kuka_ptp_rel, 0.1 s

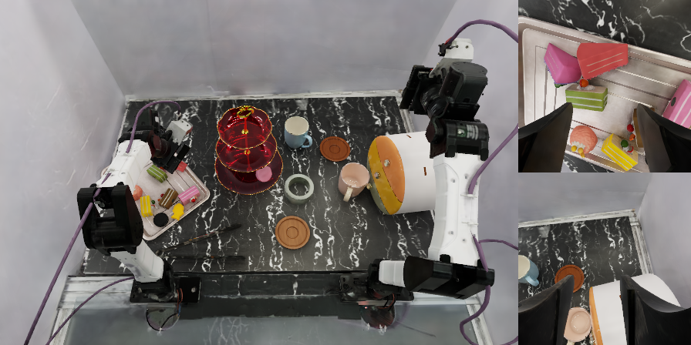R joints -8 76 97 -39 -2 0, 379 -361 408, 94 -13 -32, -14 -99 0, 48. L joints 4 97 73 -38 8 38, 390 325 109, 48 -11 -87, -55 -81 -20, 65. Camera -161 9 965, 50 2 -86, -1 -100 -3

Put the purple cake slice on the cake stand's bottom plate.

L: PTP_REL {A1 1.35, A2 4.58, A3 7.06, A4 -4.84, A5 -1.21, A6 -6.05}
L: GRIP(65.4)
